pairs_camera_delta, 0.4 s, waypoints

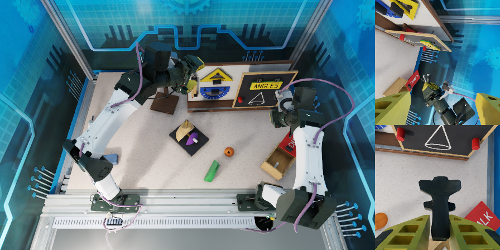R 361 -36 842, 4 -11 99, 98 -16 -6, 17. L 33 -172 718, 77 -22 60, 34 -66 -67, 64. Camera 961, -1 -50 -87

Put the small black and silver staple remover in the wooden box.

R: position x=+37 y=+84 z=-1 rotation rx=-18.6 ry=+3.2 rz=+24.5 grip=-6 | L: position x=-11 y=+3 z=-6 rotation rx=+0.8 ry=-0.5 rz=+0.2 grip=-1
